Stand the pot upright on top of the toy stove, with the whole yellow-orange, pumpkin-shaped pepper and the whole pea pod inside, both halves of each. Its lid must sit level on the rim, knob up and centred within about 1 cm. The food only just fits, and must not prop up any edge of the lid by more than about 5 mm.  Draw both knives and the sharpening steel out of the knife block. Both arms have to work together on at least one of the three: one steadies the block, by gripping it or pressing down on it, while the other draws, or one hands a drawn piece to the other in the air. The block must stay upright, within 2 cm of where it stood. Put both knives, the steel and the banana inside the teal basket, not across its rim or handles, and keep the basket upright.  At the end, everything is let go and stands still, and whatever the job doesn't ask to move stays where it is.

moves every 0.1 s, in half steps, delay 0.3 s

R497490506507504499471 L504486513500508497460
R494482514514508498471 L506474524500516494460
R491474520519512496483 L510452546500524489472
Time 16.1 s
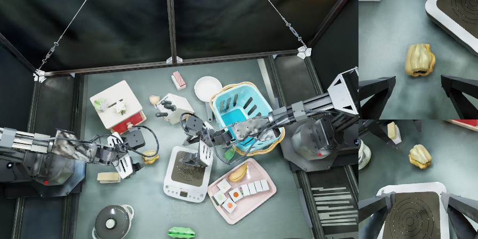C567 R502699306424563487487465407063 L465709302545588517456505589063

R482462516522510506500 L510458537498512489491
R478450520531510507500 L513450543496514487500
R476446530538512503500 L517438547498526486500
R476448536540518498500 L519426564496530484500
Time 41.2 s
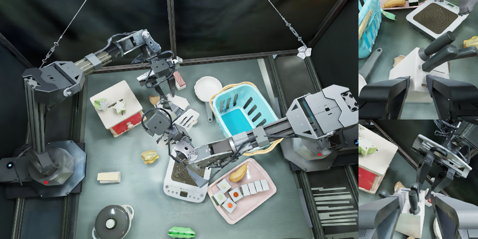C567 R491673337457539581436551442033 L492691352539569439587495549022

R510526496 L497512500
R510526496 L497512500
R510528496 L497512500
R510524496 L497512500
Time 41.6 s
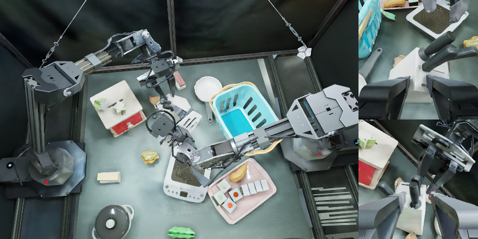C567 R492676337457539581436550442033 L492691352538569439587495549022

R506518497 L497512500
R503514497 L497512500
R503514497 L497512500
R503514497 L497512500
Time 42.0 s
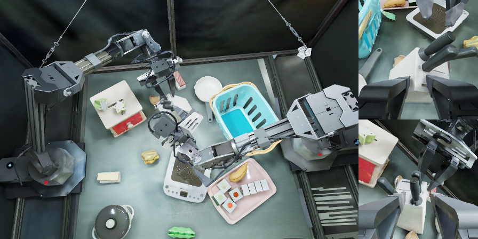C567 R493678337457539581436550442033 L492691352539569439587495549022

R503514497 L497512500
R503514497 L497512500
R503514497 L497512500
R503512497 L497512500
R501510499 L497512500
R501508499 L497512500
R500508500 L497512500
R500508500 L497512500
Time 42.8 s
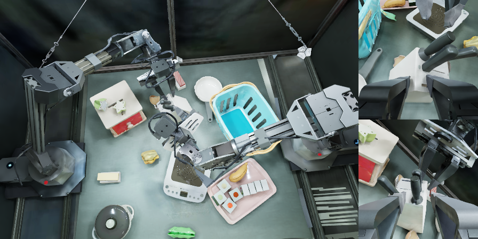C567 R493678336457539581437551441033 L492691352538569439587495549022

R500508500 L497512500
R500508500 L497512500
R500508500 L497512500
R500508500 L497512500
R500506500 L497512500
L497512500
L497512500
L497512500
L497512500
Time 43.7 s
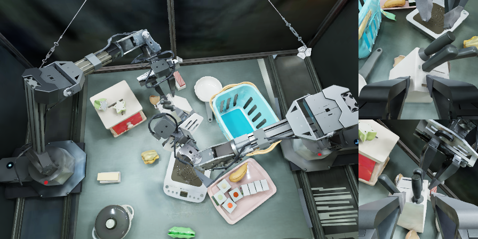C567 R493679336457539581437551442033 L492691352539569439587495549022

R496510507 L497512500
R491522514500502497500 L497512500
R485524528500504497500 L497512500
R480520538499506501500 L497512500
R480504540498506504500 L497512500
R486496535500504506500 L497512500
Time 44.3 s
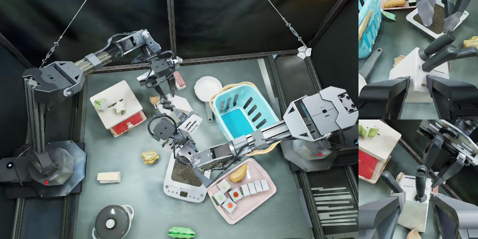C567 R492683337457540581438553442033 L492691352539569439587495549022

R491490520 L497512500
R494490511 L497512500
R496492507497502503466 L497512500
R494492505497502503466 L497512500
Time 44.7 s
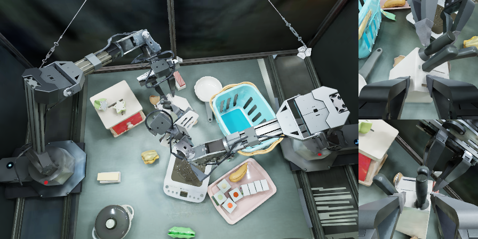C567 R491685342459540582437552443033 L492691352539569439587495549022

R496492507497502503480 L497512500
R496494504497500503485 L497512500
R496494504497500503485 L497512500
R496494504499500501485 L499512501
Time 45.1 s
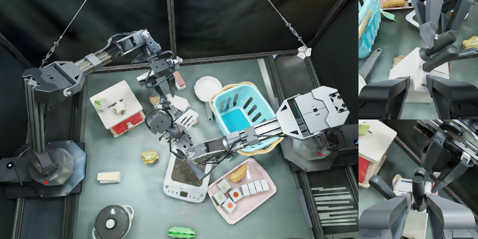C567 R491684342459539582436552443015 L492691352538569439587495549022

R489486502498500504490 L499512501
R483476499497500508490 L499512501
R475462493497500508490 L499512501
R468450489497500508490 L499512501
R466446488498500507490 L499512501
R468442486498500507490 L500512500
R469442485 L499510499
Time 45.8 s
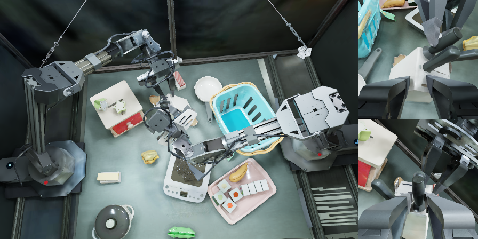C567 R489682342459539582435550443015 L492691352538569439587496549022

R469442482 L499512501
R471444483 L499512501
R474444484 L497512500
R475448485 L499510499
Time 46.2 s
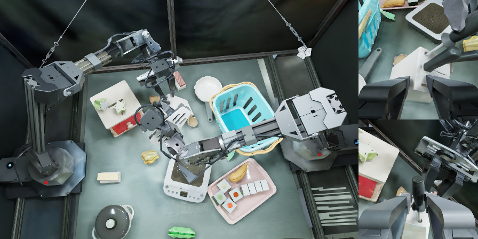C567 R483673340458539582434549443015 L492691352538569439587495549022

R478450485 L500510500
R486460488500500497490 L499510501
R493466490500500492490 L497510500
R497476494 L499510499
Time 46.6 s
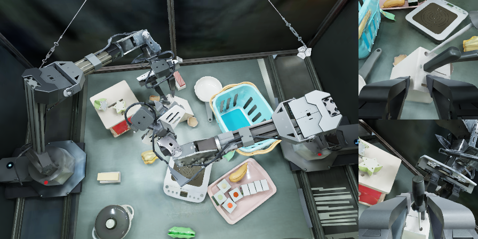C567 R479665337458539582434549443015 L492691352538569439587495549022

R499480499499500501490 L500510500
R499484499 L499510501
R499484499 L497512500
R499484499 L499510499
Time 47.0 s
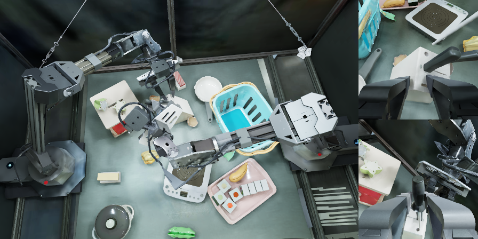C567 R479663336460540583436552444015 L492691352538569439587495549022

R499484499 L500510500
R499484499 L499510501
R499484499 L497512500
R499484499 L497512500
R499484499 L499510501
R499486499 L497510500
R499486499 L497510500
R501490499 L497510500
R501490501 L497510500
R501490501 L497510500
R501490501 L497510500
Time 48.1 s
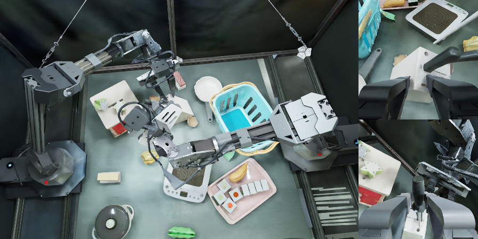C567 R478662336459540582435551444015 L492691352538569439587495549022

R501490501 L497510500
R501490501 L497510500
R501492501 L497510500
R501496501 L497510500
L497510500
L497510500
L497510500
L497510500
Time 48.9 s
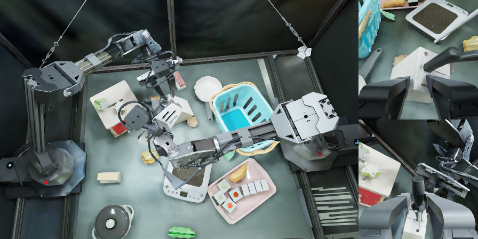C567 R478661336459539582435551443015 L492691352538569439587495549022

R501468504496500507490 L497510500
R501436507493502512490 L497510500
R528454509486502505490 L497510500
R558490512480502494490 L497510500
R577520515478504482490 L497510500
R563530515484504482490 L497510500
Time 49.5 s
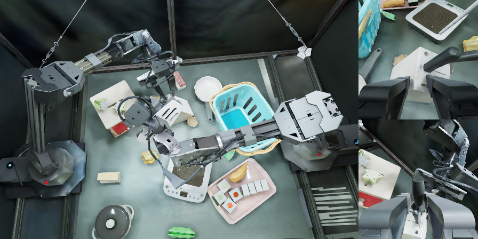C567 R479654336457541580433545441015 L492691352538569439587495549022

R566526515482504484490 L497510500
R576524514476504484490 L497510500
R586520516472504485490 L497510500
R560520515481502488490 L497510500
